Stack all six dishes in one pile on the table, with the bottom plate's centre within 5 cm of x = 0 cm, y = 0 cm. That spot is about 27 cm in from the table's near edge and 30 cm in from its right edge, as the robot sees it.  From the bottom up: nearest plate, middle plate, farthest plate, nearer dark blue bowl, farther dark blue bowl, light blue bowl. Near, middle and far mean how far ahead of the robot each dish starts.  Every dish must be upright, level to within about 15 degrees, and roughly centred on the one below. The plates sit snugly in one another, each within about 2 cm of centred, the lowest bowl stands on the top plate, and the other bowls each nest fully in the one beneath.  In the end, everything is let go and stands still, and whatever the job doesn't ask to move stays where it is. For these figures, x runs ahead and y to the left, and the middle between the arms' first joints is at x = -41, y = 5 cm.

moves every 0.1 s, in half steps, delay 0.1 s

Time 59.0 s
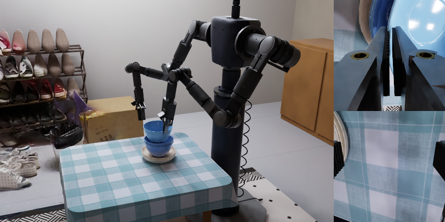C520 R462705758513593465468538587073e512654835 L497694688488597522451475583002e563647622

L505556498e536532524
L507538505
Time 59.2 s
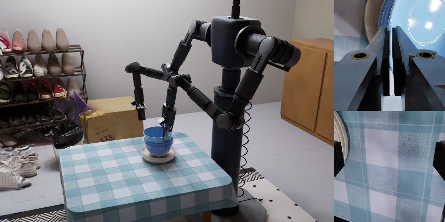C520 R462705758513593465468538587073e512654835 L498702687489597521451476584002e566650623

L503518503500500500533
L503506499500500500533
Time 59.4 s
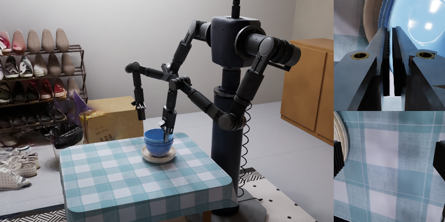C520 R462705758513593465468538587073e512654835 L498705688489597521451476584005e568651625

L502500501500500500527
L500500500500500500508e507506511
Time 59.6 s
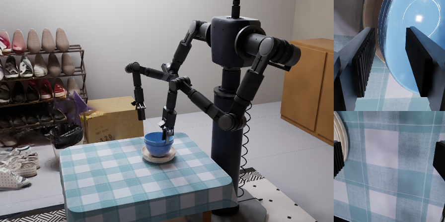C520 R462705758513593465468538587073e512654835 L498705688488597521451476584030e569651625

Le507506511
hold
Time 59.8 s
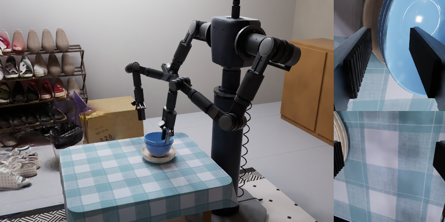C520 R462705758513593465468538587073e512654835 L498705688488597521451475584033e569652625

hold
hold
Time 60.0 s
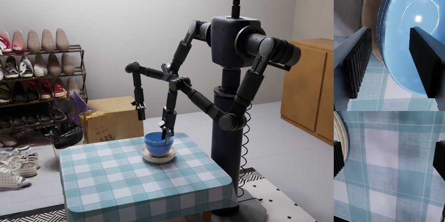C520 R462705758513593465468538587073e512654835 L498705688488597522451475584033e569652626

L504480495
L505462491
L510444465494500498540
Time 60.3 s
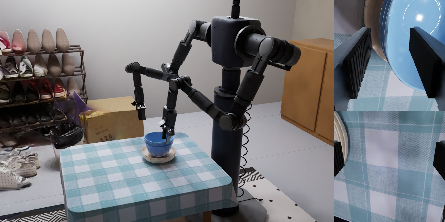C520 R462705758513593465468538587073e512654835 L499703687488597521451476584033e569652626

L517430440489500494540
L517448419478500490530
